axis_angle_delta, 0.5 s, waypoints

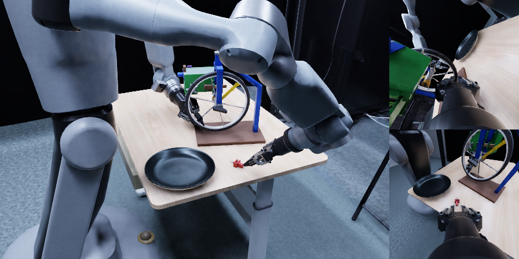R 445 -179 30, -34 62 -70, 87 49 1, 27. L 393 65 46, 15 -95 -28, -52 16 -84, 14. Camera -24 -905 628, 33 81 -49, 93 -38 -1

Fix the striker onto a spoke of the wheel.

right position: -1.1 1.6 -1.9; rotation: -0.64 0.77 0.00 0.3; gripper: 2.6
left position: 0.0 0.0 0.0; gripper: 0.0
